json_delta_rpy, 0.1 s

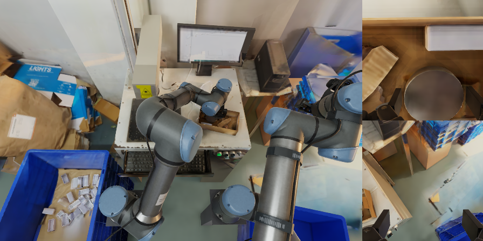R 269 -519 416, 39 -28 -88, -60 -80 -1, 87. L 507 -217 16, 1 5 -100, 22 97 5, 80. Camera -129 -2 1048, 51 -2 -86, -1 -100 2

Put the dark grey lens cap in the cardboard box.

{"left": {"position": {"x": 0.1, "y": -0.1, "z": 6.5}, "rotation": {"roll": 0.0, "pitch": 0.0, "yaw": -0.2}, "grip": 1.00}}
